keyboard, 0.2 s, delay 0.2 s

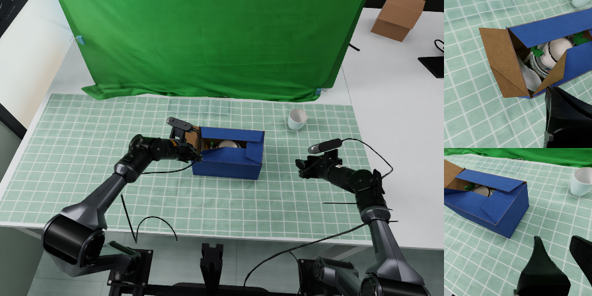R 281 748 410, -37 67 65, 92 14 38, 39. L -74 761 449, 42 80 43, 86 -19 -48, 0. Camera 938, 2 85 52, 100 -3 0

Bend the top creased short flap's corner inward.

L> a15 f2 s6 k1 q9
